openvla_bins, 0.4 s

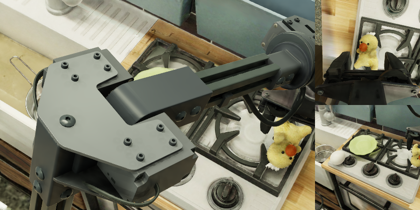R 168 31 600, -2 53 85, -93 -32 18, 56. Camera 598, 0 -53 -84

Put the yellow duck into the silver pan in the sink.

130 134 141 129 129 128 255
